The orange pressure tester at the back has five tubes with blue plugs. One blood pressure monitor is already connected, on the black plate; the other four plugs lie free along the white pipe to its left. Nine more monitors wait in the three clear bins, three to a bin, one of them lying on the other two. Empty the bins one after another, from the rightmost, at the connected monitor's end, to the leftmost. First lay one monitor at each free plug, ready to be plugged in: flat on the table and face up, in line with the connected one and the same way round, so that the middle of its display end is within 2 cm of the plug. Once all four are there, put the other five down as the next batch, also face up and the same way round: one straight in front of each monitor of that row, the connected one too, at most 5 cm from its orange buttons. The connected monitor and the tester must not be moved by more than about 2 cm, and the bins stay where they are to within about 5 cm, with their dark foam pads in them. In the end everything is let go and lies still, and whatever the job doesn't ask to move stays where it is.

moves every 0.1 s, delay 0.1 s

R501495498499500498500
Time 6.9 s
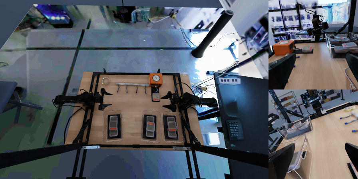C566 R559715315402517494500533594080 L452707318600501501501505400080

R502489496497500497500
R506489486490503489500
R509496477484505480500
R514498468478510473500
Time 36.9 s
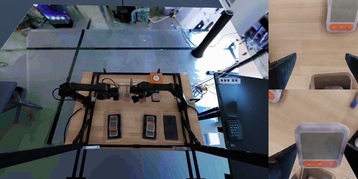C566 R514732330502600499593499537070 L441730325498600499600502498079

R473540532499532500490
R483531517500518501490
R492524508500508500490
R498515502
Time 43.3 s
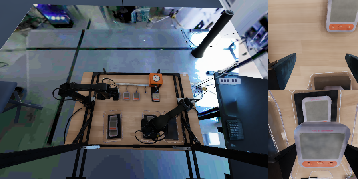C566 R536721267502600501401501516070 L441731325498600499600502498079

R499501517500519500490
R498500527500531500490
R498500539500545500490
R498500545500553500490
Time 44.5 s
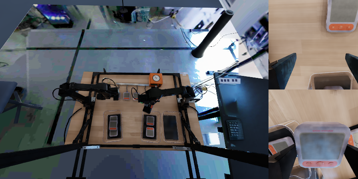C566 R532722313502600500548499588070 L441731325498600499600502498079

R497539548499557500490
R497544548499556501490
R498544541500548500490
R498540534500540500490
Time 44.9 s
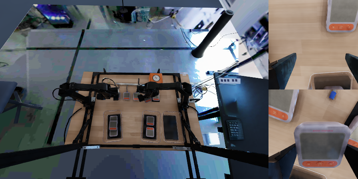C566 R530737333502600499596499529070 L441731325498600499600502498079

R498532520500523500490
R499526510500511500490
R499515503
R500509501
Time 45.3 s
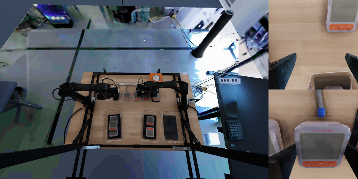C566 R529749340502600499600498500070 L441731325498600499600502498079

R499503501
hold
hold
hold
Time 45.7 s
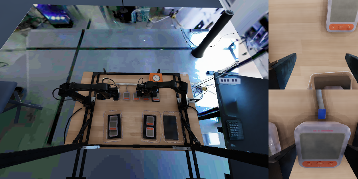C566 R529751340502600499600498499070 L441731325498600499600502498079

hold
R500500500500500500514
R500500500500500500511
R500499499500500500509
R500498499
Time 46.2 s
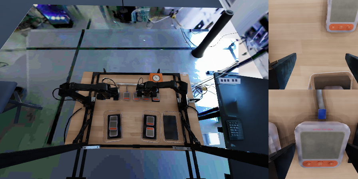C566 R529751340502600499600498499079 L441731325498600499600502498079

R501486499
R501474498
R502457485
R503448473500501501500
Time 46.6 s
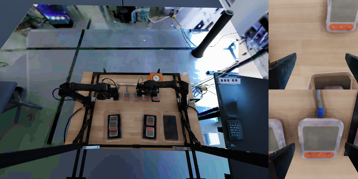C566 R529744339502600499600498499079 L441731325498600499600502498079

R504449454500502500500
R505457442500503500500
R506474433
R506488432500502500500
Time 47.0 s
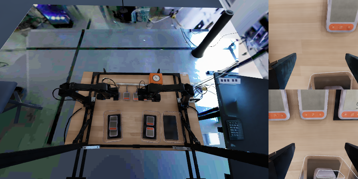C566 R531726320502600499600498497079 L441731325498600499600502498079

R506497432499503500500
R506498432499503500500
R505501438500503500500
R505501444
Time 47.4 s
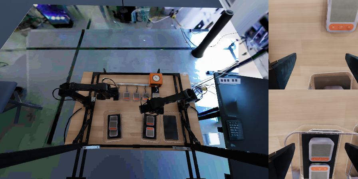C566 R534724292502600499600498494079 L441731325498600499600502498079

R503508463
R501515478
R500512492
R500504498
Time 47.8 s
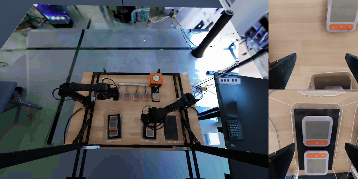C566 R536728279502600500600498493079 L441731325498600499600502498079

hold
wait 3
R500505502
R500510503
R500523503
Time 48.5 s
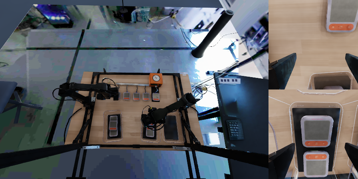C566 R536729279502600500600498492079 L441730325498600499600502498079

R500532503
R499533501
R499529500
R499518500
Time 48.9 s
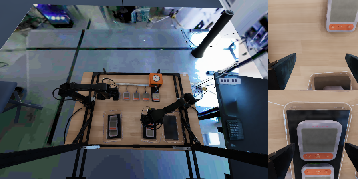C566 R536741280502600500600498492079 L441730325498600499600502498079

R500509499
R500503499499500500477
R500503500499500500477
R500501499500500500486
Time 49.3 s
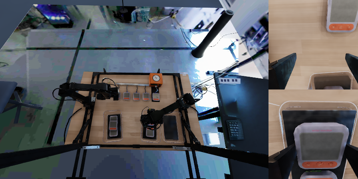C566 R536744280502600500600498492071 L441731325498600499600502498079

R500500500500500500488
R500486500500500500488
R500474500500500500487
R501458500
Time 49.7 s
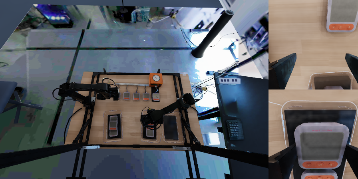C566 R536742280502600500600498492070 L441731325498600499600502498079

R500449499
R499453499
R500463500
R500480500
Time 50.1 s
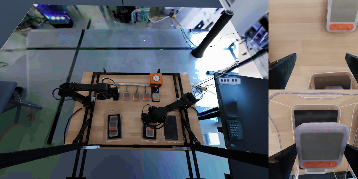C566 R536724280502600500600498492070 L441731325498600499600502498079

R500493499
hold
hold
hold
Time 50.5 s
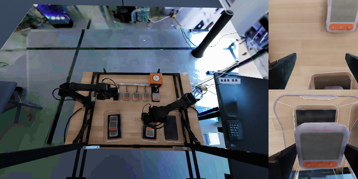C566 R536720280502600500600498492070 L441731325498600499600502498079

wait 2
R502501503
R503501506
R511500521
R517500534500498500490
R526501548500497500490
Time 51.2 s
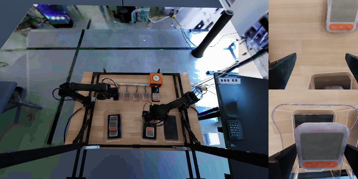C566 R539721285502600500600498492070 L441731325498600499600502498079

R531501556500496500490
R531501556500497500490
R529502553500497500490
R520514538
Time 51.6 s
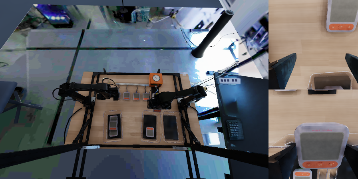C566 R550721307502600499600498497070 L441731325498600499600502498079

R514526525
R506538510
R502544504
R500544500
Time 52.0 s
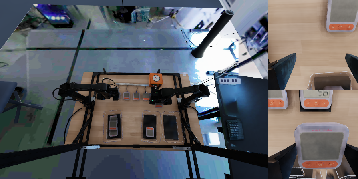C566 R554732316502600499600498498070 L441731325498600499600502498079

R500541501
R499533500
R500527500
R500516500
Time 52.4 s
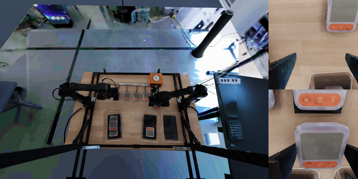C566 R554747316502600499600498498070 L441731325498600499600502498079

R501509500
R500504500
hold
hold
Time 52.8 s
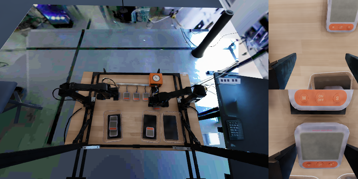C566 R554750316502600499600498498070 L441731325498600499600502498079

hold
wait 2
R500499500500499500514
R500499500500499500511
R500499500500500500509
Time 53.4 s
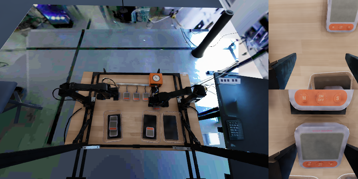C566 R554750316502600499600498498074 L441731325498600499600502498079

R500498500
R500486500
R500474501
R499458498500496500500
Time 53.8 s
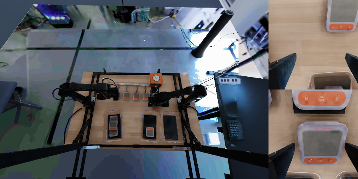C566 R554747316501600499600499499079 L441731325498600499600502498079

R498447495500493500500
R495449485501478500500
R492458476501466500500
R488476467500453501500
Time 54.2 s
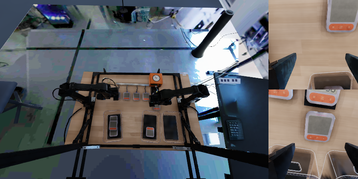C566 R553728312502600499598498519079 L441731325498600499600502498079

R487489463500447500500
R487498460500443500500
R486499460501443500500
R485500460501443500500
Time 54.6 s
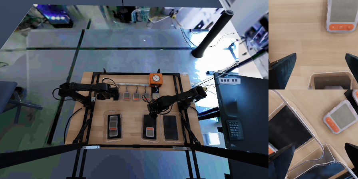C566 R548724296502600500560499580079 L441731325498600499600502498079

R485499459500443500500
R486499460500443500500
R486499460501443500500
R486500460501443500500
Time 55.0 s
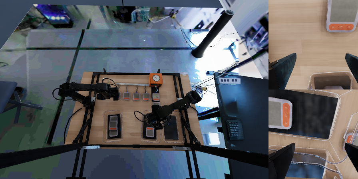C566 R543724280502600500484500599079 L441731325498600499600502498079

R486499460500443500500
R486499460500443500500
R486499461500443501500
R488501465500450501500
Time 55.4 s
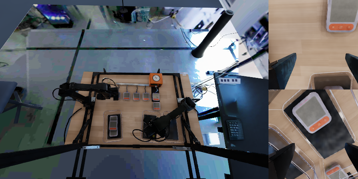C566 R539724264502600501418501557079 L441731325498600499600502498079

R489503470501457500500
R493509481501473500500
R496515491500486500500
R498511497500496500500
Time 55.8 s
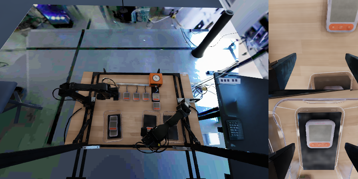C566 R536726254501600501400501509079 L441731325498600499600502498079

R499504499
hold
hold
hold
